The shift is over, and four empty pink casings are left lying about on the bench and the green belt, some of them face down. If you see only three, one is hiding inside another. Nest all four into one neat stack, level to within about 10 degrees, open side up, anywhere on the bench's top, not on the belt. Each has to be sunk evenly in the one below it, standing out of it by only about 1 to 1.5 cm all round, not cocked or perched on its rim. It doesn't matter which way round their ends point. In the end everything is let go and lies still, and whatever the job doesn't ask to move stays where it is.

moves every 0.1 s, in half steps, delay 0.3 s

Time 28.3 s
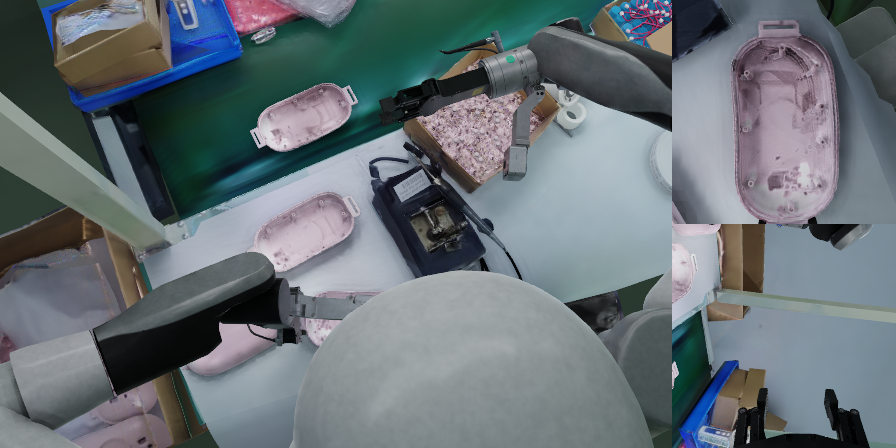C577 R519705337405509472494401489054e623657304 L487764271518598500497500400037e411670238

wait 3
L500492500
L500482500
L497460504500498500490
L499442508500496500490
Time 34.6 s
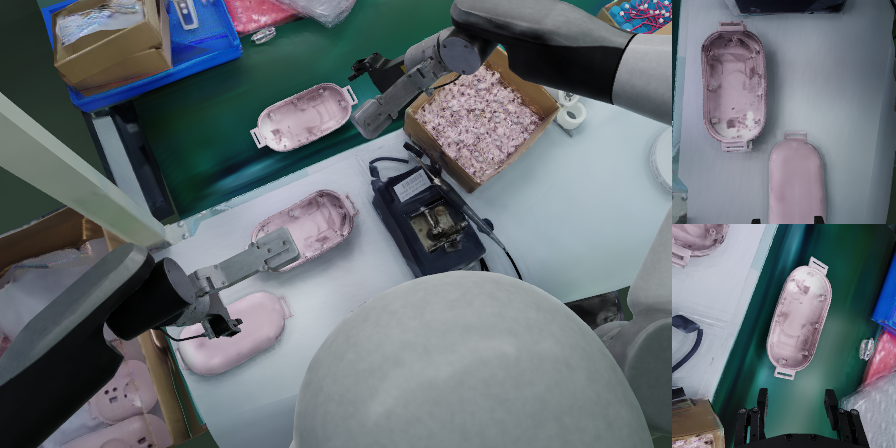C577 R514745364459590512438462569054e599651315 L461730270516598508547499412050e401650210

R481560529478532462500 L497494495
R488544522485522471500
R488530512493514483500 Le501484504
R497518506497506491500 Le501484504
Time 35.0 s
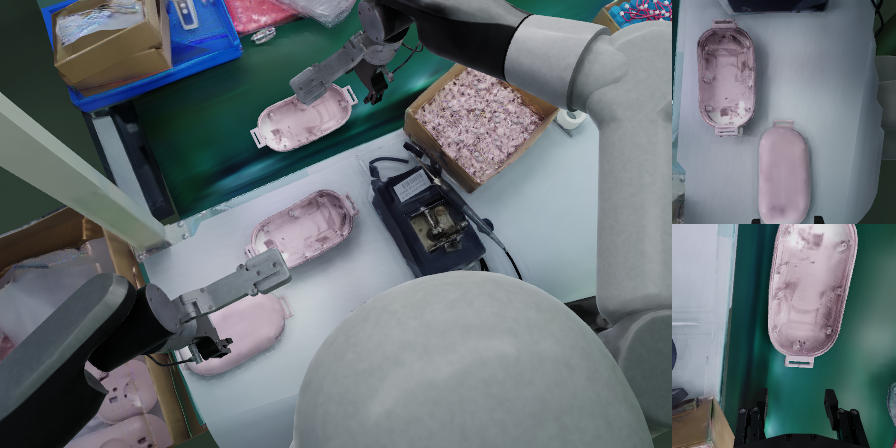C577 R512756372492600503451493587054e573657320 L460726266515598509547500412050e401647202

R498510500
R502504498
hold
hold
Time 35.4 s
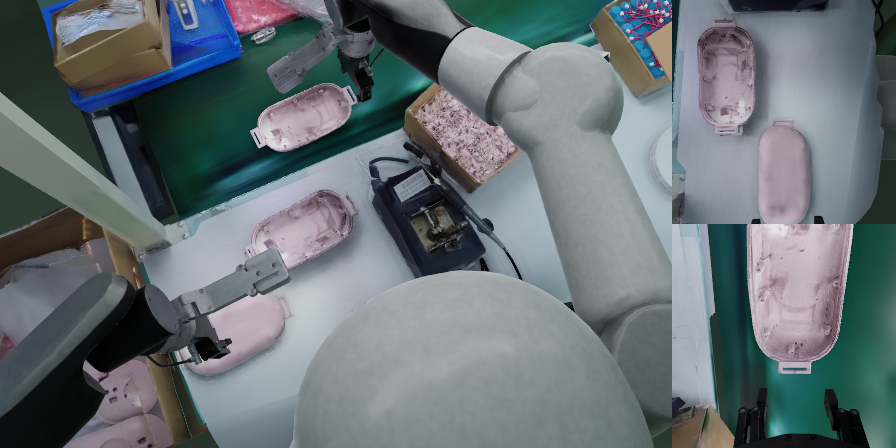C577 R510760374500600500456499590054e559664318 L460726266515598509547501412050e401645202

hold
hold
hold
hold
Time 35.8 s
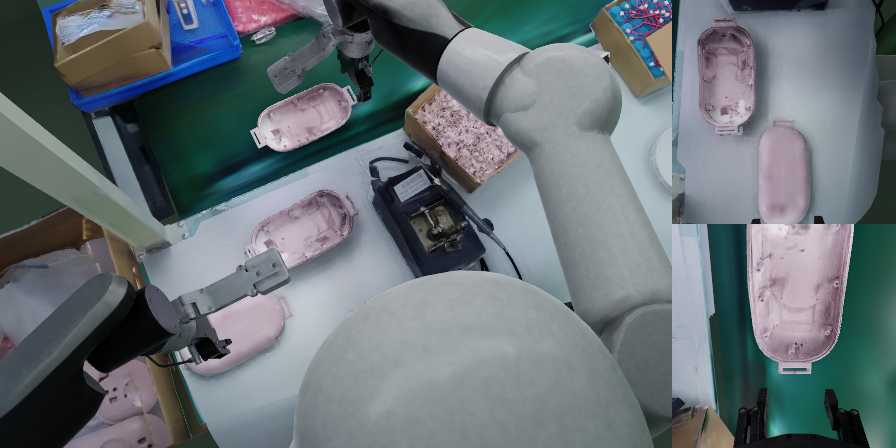C577 R511760374500600500456500590054e558664318 L460726266515598509547500412050e401645202

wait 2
R498510500
R498518500
R494534499
R494546501
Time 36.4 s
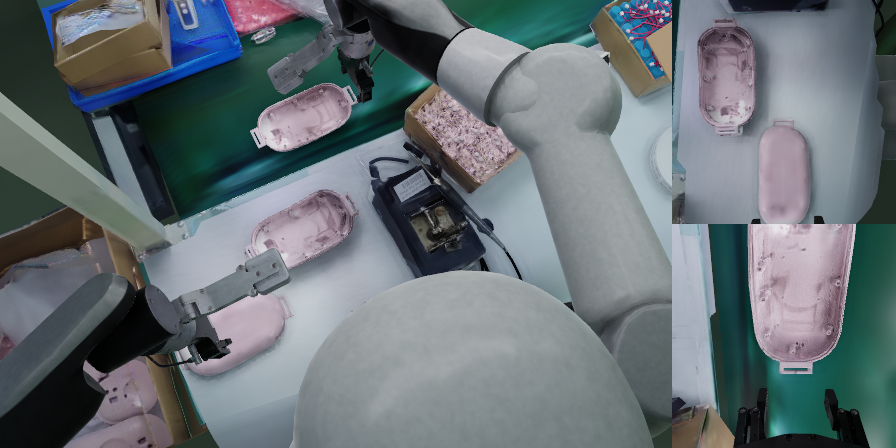C577 R511761374500600500456500590054e558666317 L460726266515598509547501412050e401645202

R494548497
R496542497
R498526500
R498514500
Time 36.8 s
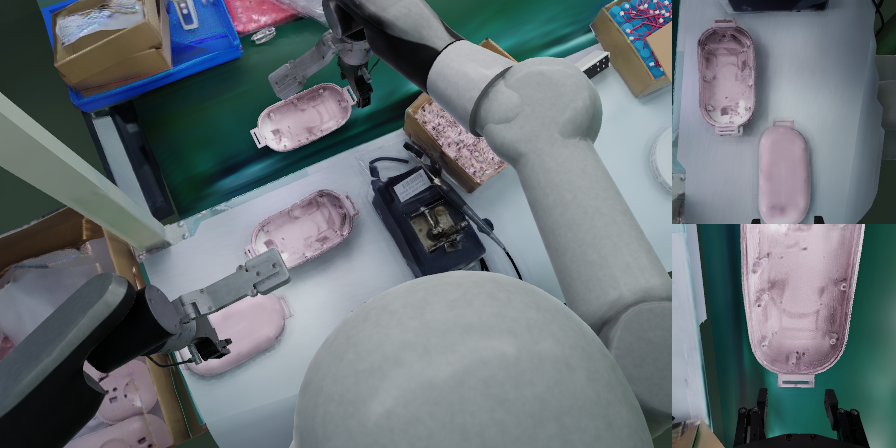C577 R510768374500600500456500590054e554671316 L460726266515598509547501412050e401645202

R498504502
hold
R496500499500500500460
R498500502500500500460
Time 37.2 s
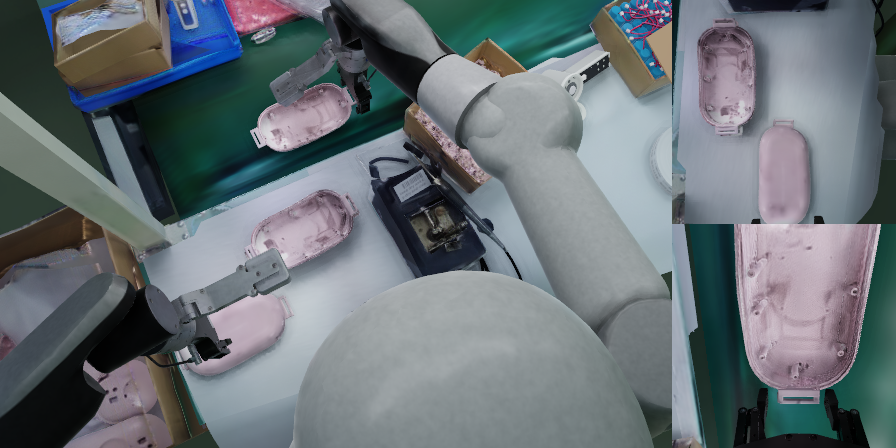C577 R510772374500600500456500590054e552675314 L460726266515598509547501412050e401645202

R498500502500500500460
R498500500500500500463
R498500500500500500463
R498500500500500500463
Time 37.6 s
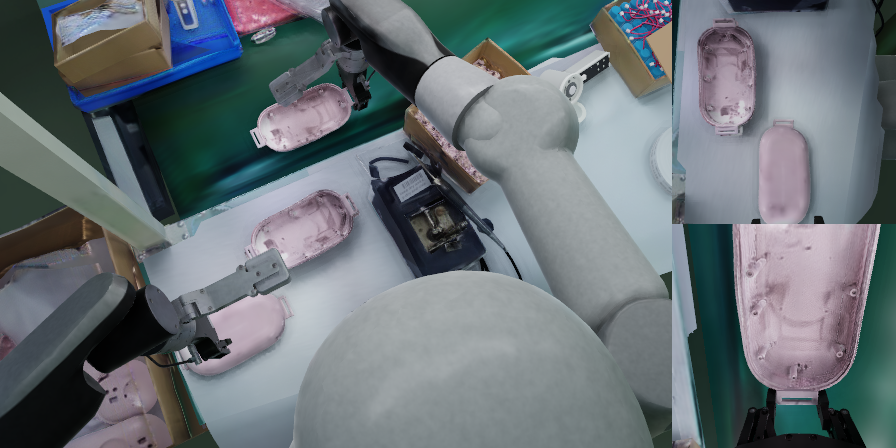C577 R510772374500600500456500590038e551675313 L460726266515598509547501412050e401645202

hold
hold
hold
hold
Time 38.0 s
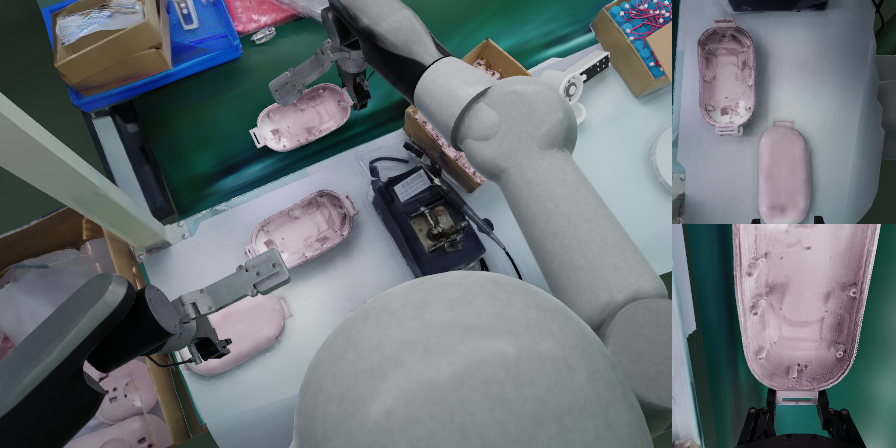C577 R510772374500600500456500590038e551675313 L460726266515598509547501412050e401645202

R500490500
R500480500
R502454502
R501436504
R495426495
R487426481
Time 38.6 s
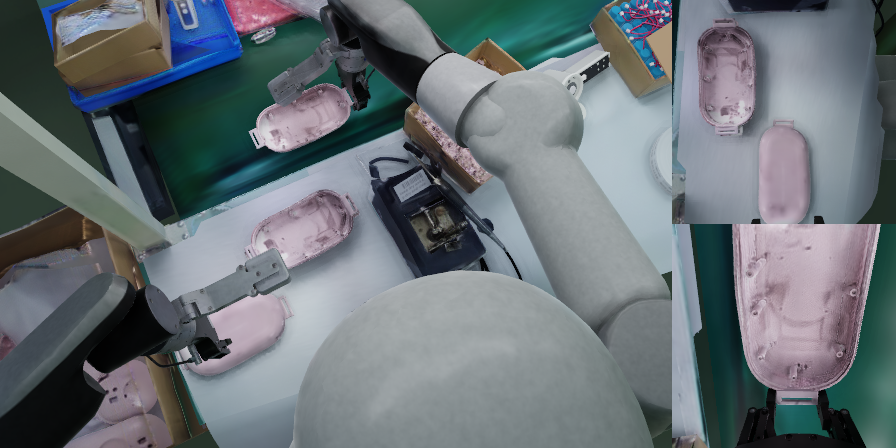C577 R510769373501600499456501590038e554671315 L460726266515598509547501412050e401645202

R470434452
R457442430
R449450408
R446452401
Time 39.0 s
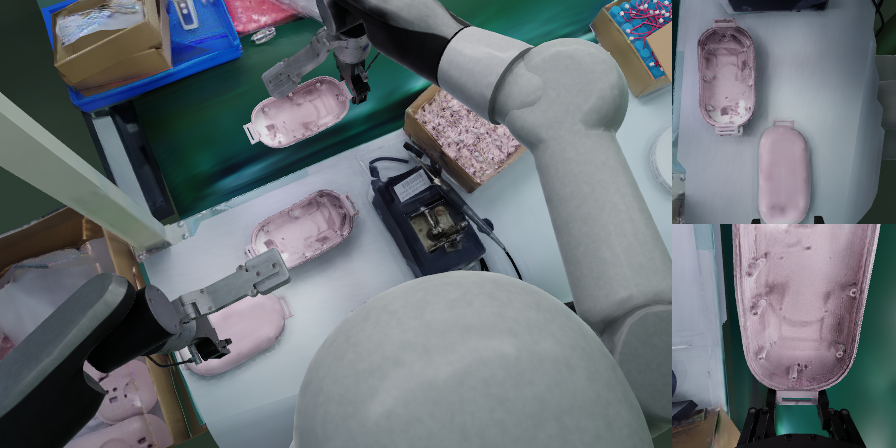C577 R508756368501600500457501590038e560660318 L460726266515598509547501412050e401645202

R443454397
R443454397
R446458403
R449460410
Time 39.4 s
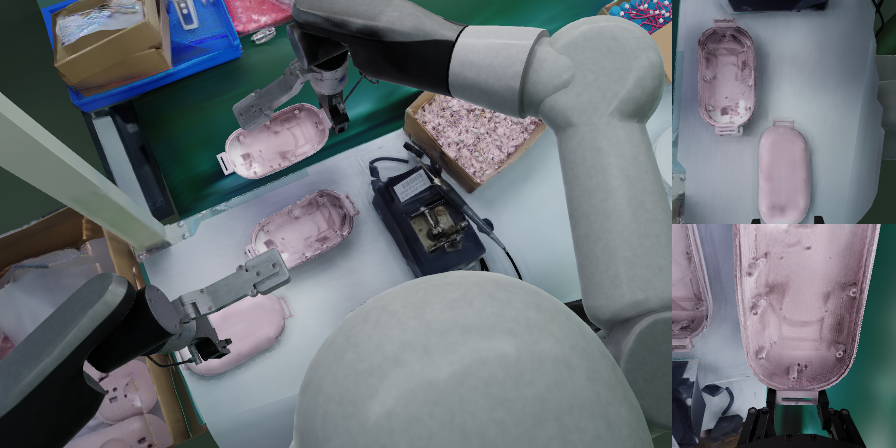C577 R498747349501600500457501590038e563651319 L460726266515598509547501412050e401645202

R463472435
R473480457
R487490481
R493494493
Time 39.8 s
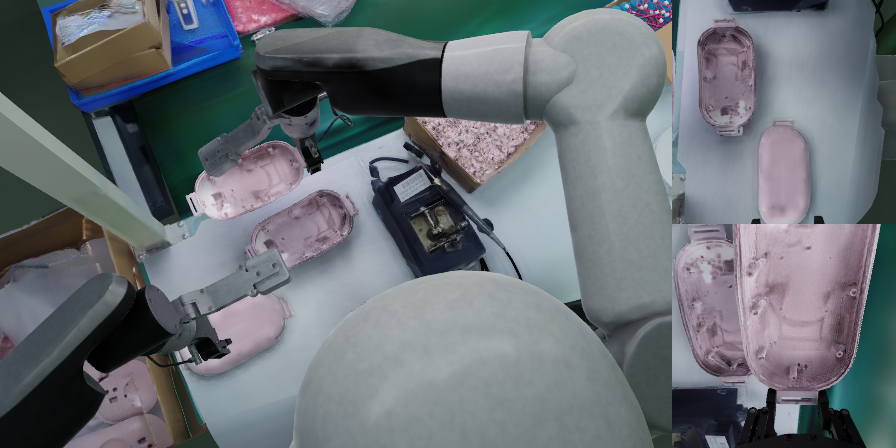C577 R488740331501600500456501590038e561647318 L460726266515598509547501412050e401645202

hold
hold
hold
hold
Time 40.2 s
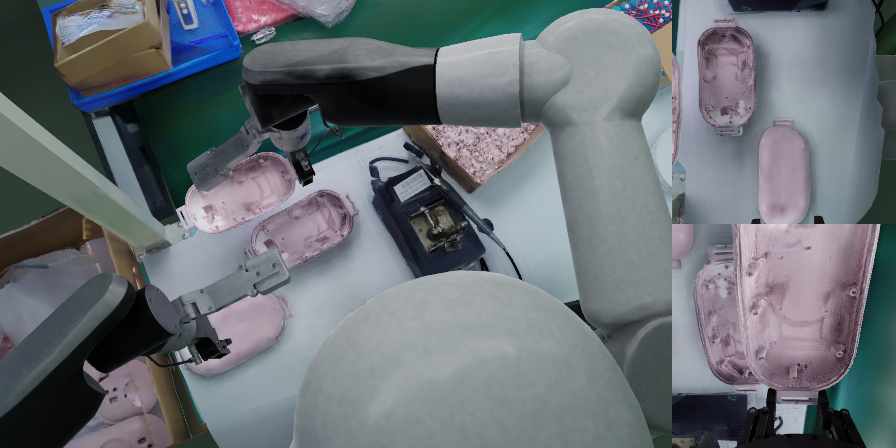C577 R487739329500600500456500590038e561646318 L460726266515598509547501412050e401645202

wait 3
R513504496
R526510490
R554520479500498500490
R579528467500496500490
R590538463498496500490
R587542465498496498490
R565548475
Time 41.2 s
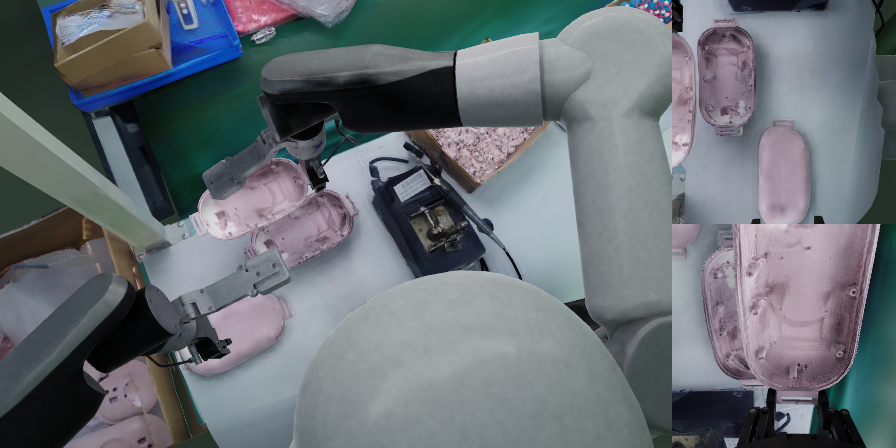C577 R496742325500600501455499589038e569648319 L460726266515598509547501412050e401645202

R542552483
R520548491
R509542493e494510501
R502530498e490502500
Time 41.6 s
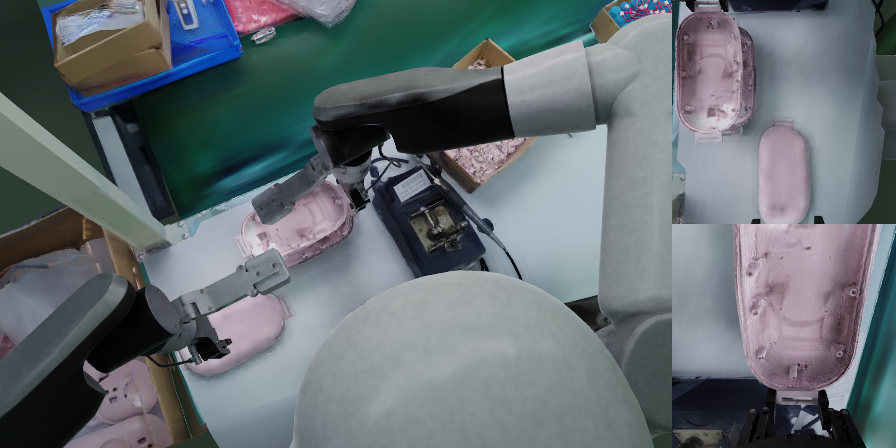C577 R508750320500600501453499588038e579651320 L460726266515598509547501412050e401645202

R502522500
R500514500
R502510498
R502504500
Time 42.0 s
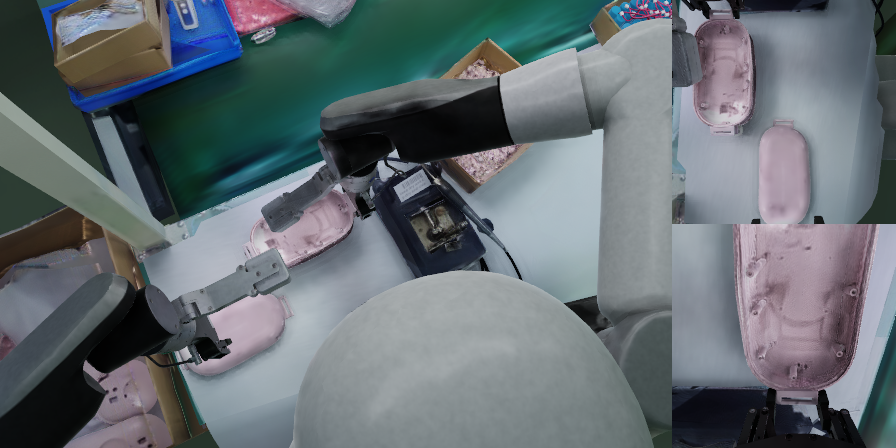C577 R509757320501600501453500588038e579654320 L460726266515598509547501412050e401645202

R500504502
hold
hold
hold
hold
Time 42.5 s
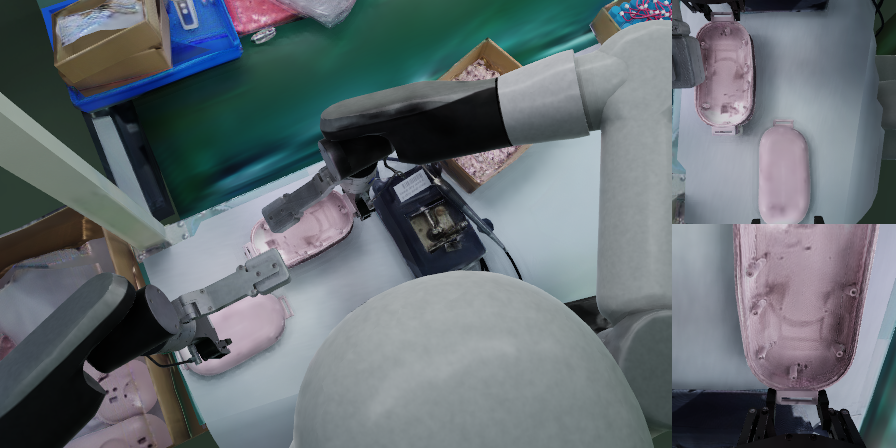C577 R510758320501600500453500588038e579654320 L460726266515598509547501412050e401645202

L503504496497496493500
L508508491495494485500
R500500500500498500515 L511518482489486468500
R500500500500498500515 L515526472486478455500
R500488500500500500514 L516532466483472446500
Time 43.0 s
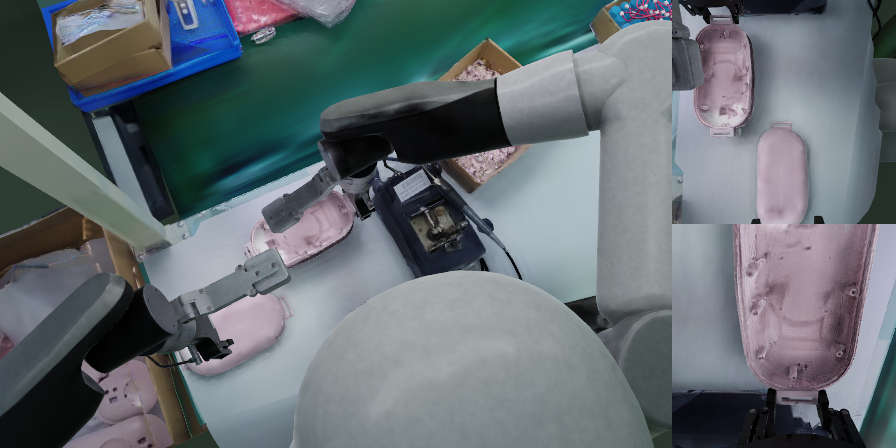C577 R510758320501600500453500588038e578654320 L461726265520598508548497412050e401647199

R500478500e498472498 L519534463480470440500
R494464489498502502500e496466497 L517536462478470439500
R487456483 L517538462478470439500
R469460458494502501500 L519536461478470439500
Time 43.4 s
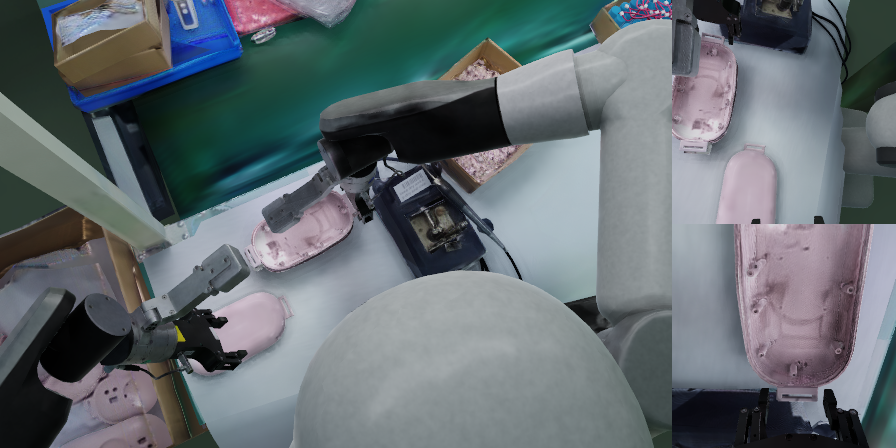C577 R510756319501600500453501588052e578653320 L466731260554584504554468422050e401652189

R455468433486504502500 L517538458478470441500
R442478413481506503500 L520526457477470443500
R438486404481508503500 L526516454473470445500
R434492399481508503500e446528497 L533496451470468448500
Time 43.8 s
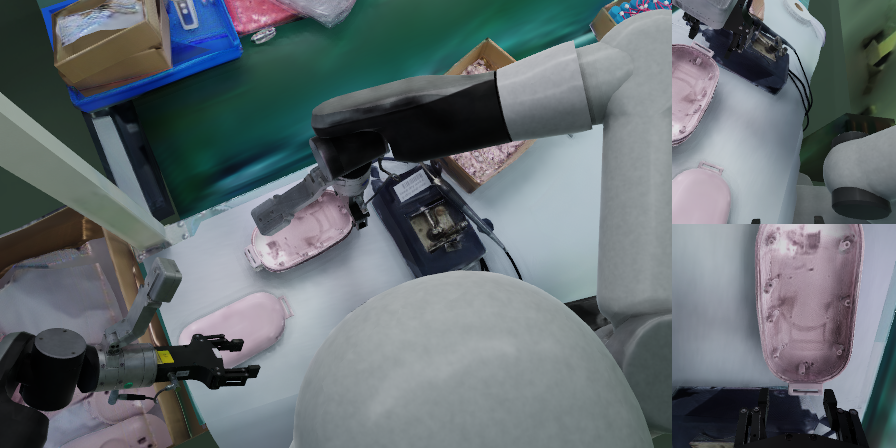C577 R504749311500600494455505589052e575650320 L471736253584553509547436439050e402656184

R435494397481506503500e442530494 L540482448468468450500
R440510414495502503500 L541468448468466450500
R443530417503500505500 L544464447468466450500e510508465
R455552429513494504500 L541466450469468454500e509508469
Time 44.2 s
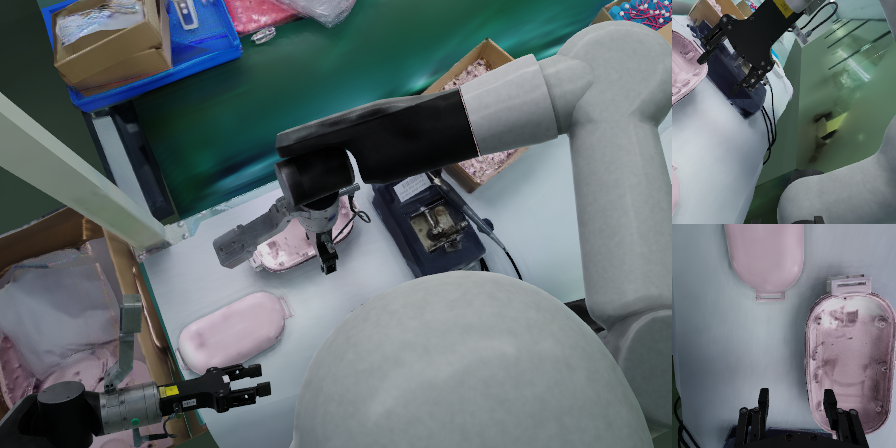C577 R492746292498598481461516591052e566656319 L477735245595520524528412463050e403659183

R463564447524490504500e427532475 L539470452471470456500
R478554462520492501500e443518478 L531478465479480468500
R486536473514494502500 L523488474485488479500
R492518490506498501500 L510494490493494491500
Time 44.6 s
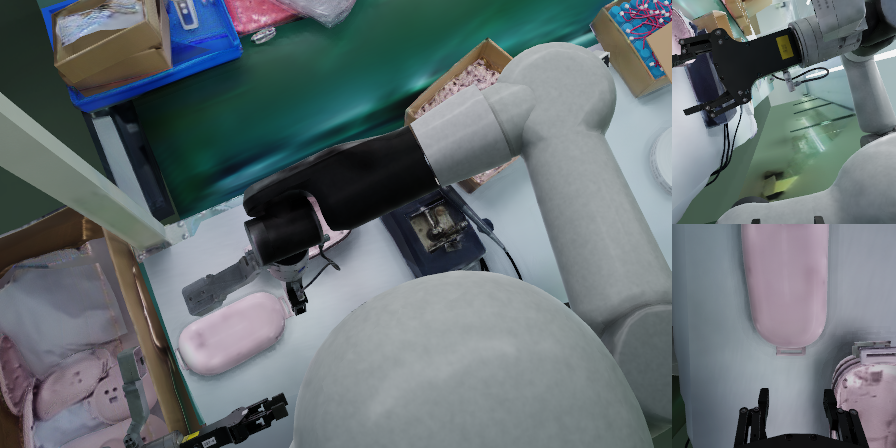C577 R482755279494599491459506591052e554662317 L485727237589495545502401485050e404660179

R499508492e490496496 L503498492
Re496490499
hold
hold
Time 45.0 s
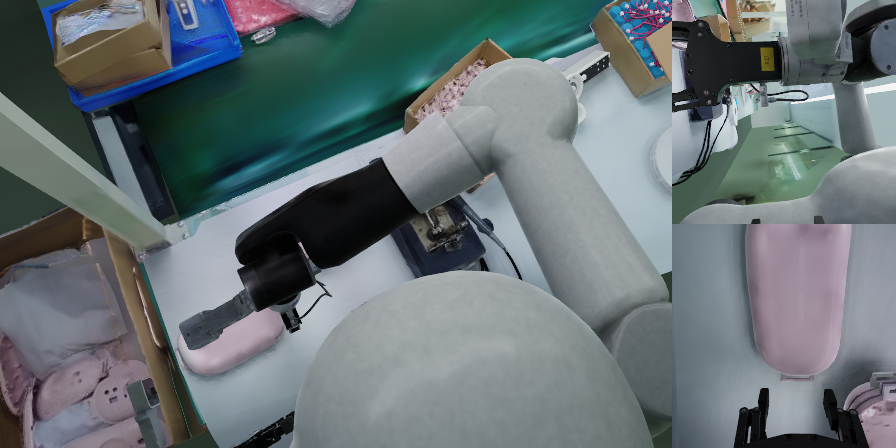C577 R480760276494600497457501590052e548665314 L488725234586490550494401491050e404661179

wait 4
R502510502
R505520507
R505536507e487488496
R505546507e481488493
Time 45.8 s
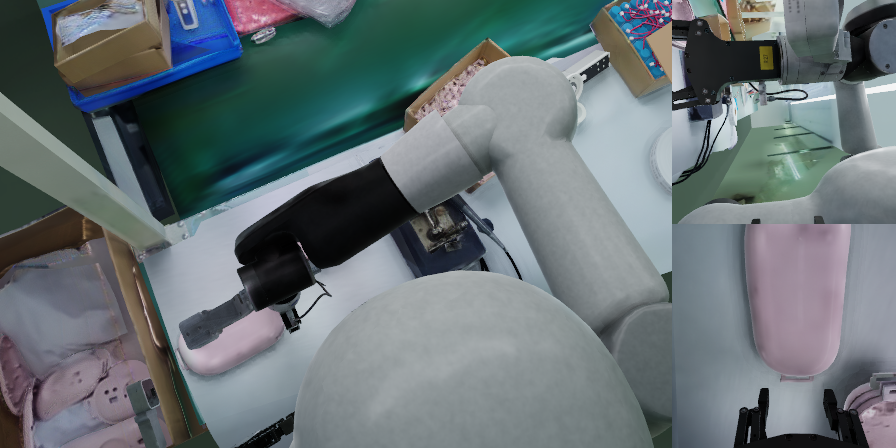C577 R480760276494600497457500590052e547664314 L488725234586490550494401491050e404661179

R503536509
R501526504
R500512500
R502506500e494492499
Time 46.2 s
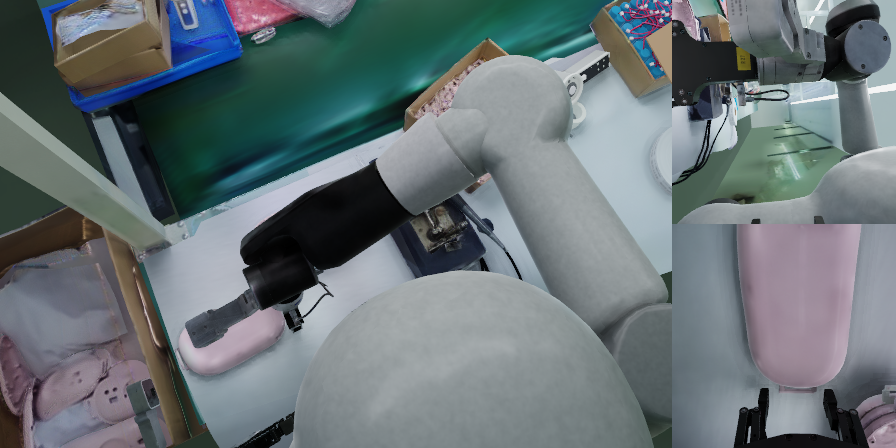C577 R481768277494600497457500590052e545663313 L488725234586490550494401491050e404661179

Re494490499
R499500504
hold
hold
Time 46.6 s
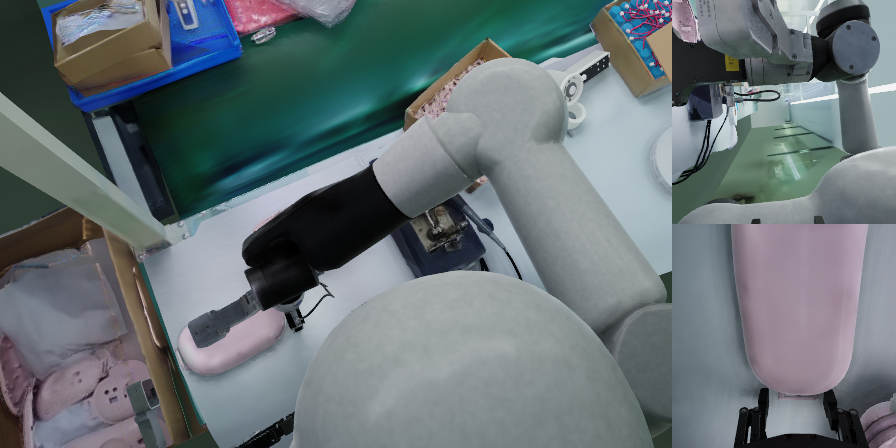C577 R481769277494600497457500590052e544663313 L488725234586490550494401491050e404661179

R500502502
R500506500
R500508500
R500510500e490492496
R500510500e490490496
R500500500
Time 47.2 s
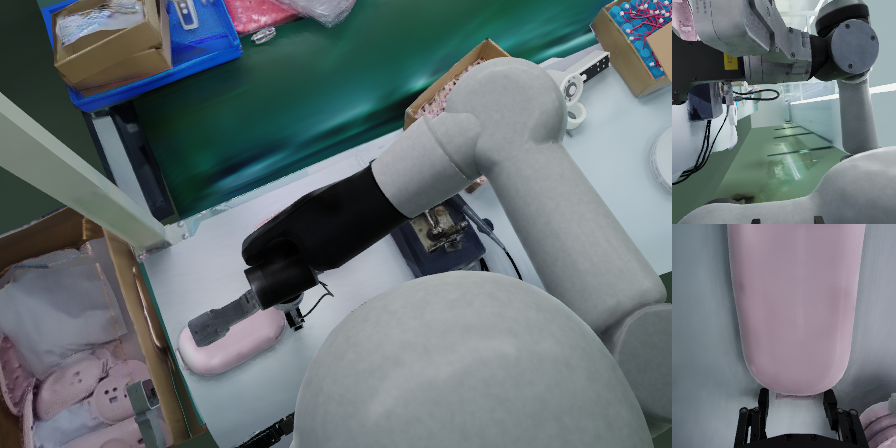C577 R481770277494600497457500590052e543663312 L488725234586490550494401491050e404661179

hold
hold
hold
R500502500500500500460
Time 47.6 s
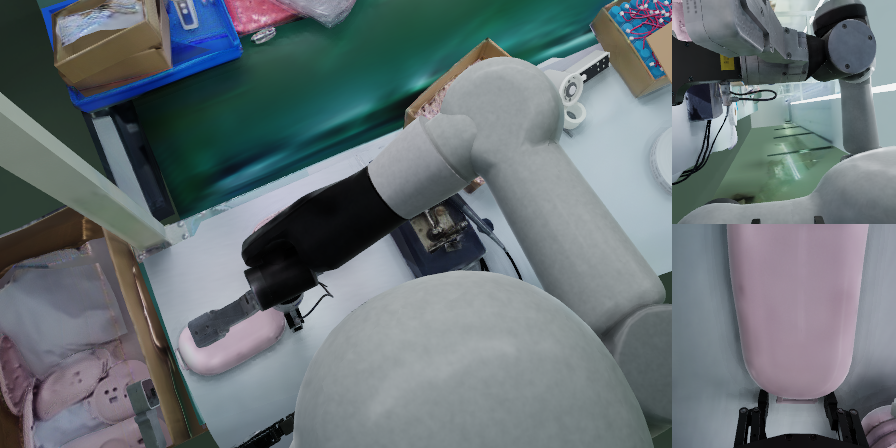C577 R480770277494600497458501591053e542662312 L488725234586490550494401491050e404661179

R500504500500500500460
R500504502500500500460
R500504502500500500462
R499504504500500500462
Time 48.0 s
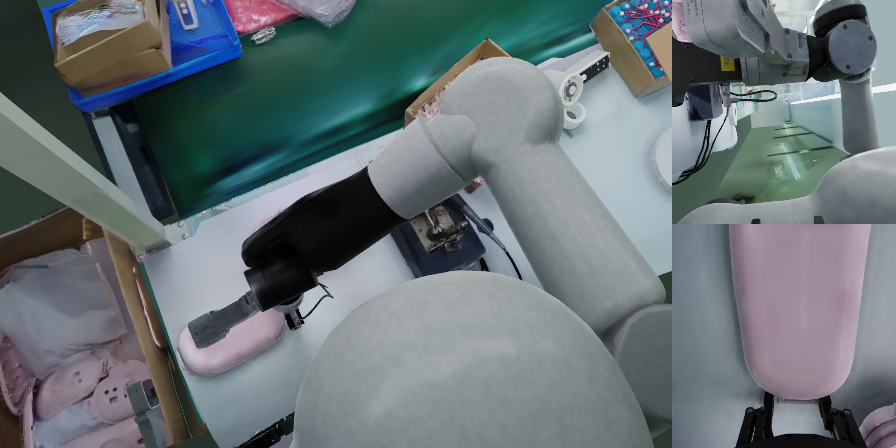C577 R480770277494600496457501590039e542662312 L488725234586490550494401491050e404661179

R500504502500500500462
R500504502
R502504502
R502504502
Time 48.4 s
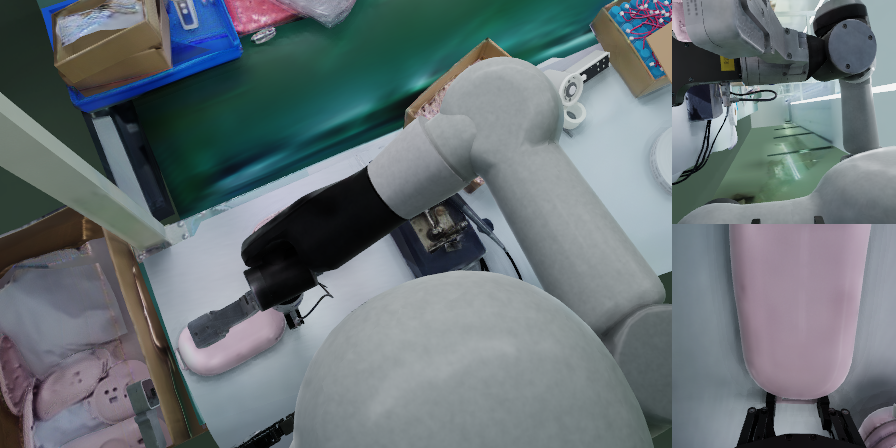C577 R480770277494600496457501590039e543661312 L488725234586490550494401491050e404661179

R502504502
R502504502
R502504502
R501494504
R501484504
R503460507502500502490
R503442509501498506490
R502432525503488519490
R504430537507480532490
R507430552509472544490
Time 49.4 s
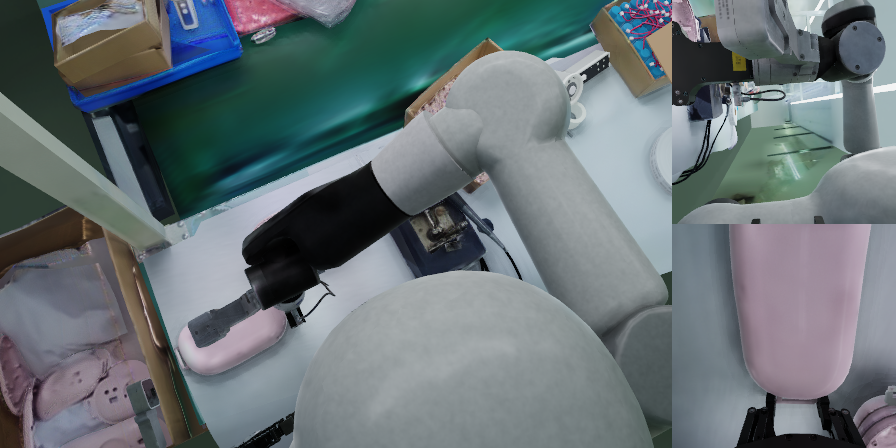C577 R481764277492600497456500590039e547657314 L488725234586490550494401491050e404661179

R510434561509464552490
R513436567511464555490
R515436568511466555490
R515438568509466554490 L503498509
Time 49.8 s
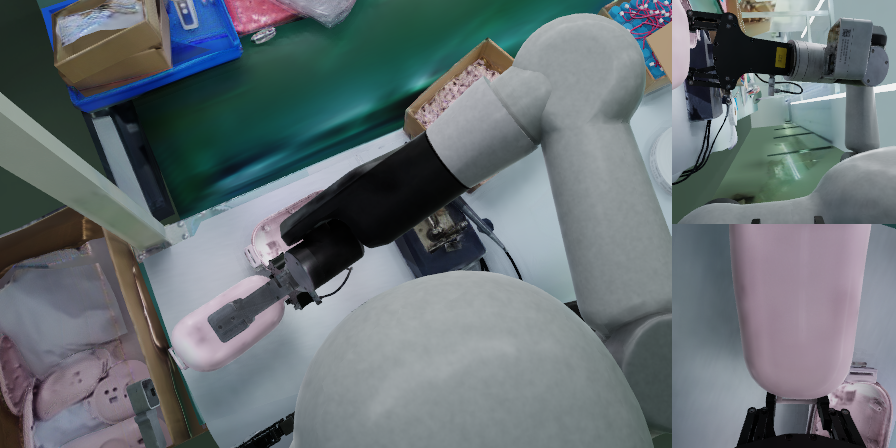C577 R480751286462593497441478578039e564647318 L488725234586490550494401491050e404661179

R516440570509466554490e643530484 L505496517502502502500
R525440575515470553490e640550476 L512488545505506507500
R535442581519474552490 L516480570508510510500
R548440584528478552490 L522470595512512510500
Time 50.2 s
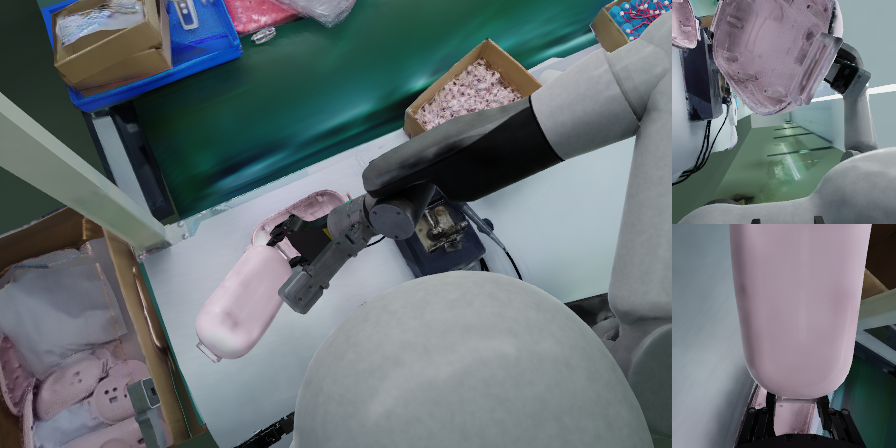C577 R482735299427567486437443553039e593644316 L489725236587492549495400492050e404661180

R562440588536482551490e602544453 L528468608514512513500e494526532
R570440589538484549490e590550451 L537464612509506506500e495536542
R571440592538486549490 L542464609500498498500
R568446585537486545490 L546468597493494491500
